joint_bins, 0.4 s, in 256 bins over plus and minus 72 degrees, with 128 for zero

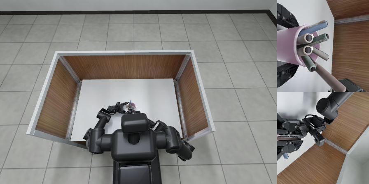R joints 15 -34 35 -119 17 -4 9, 332 52 168, 57 81 -16, 76 -44 49, 13. L joints -11 25 -29 -71 10 -13 -58, 403 26 38, 16 -94 -31, -99 -17 0, 88. Camera -116 -19 1400, 46 -1 -89, -2 -100 0

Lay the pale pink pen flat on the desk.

135 128 129 105 131 145 131 0 128 128 128 128 128 128 128 188
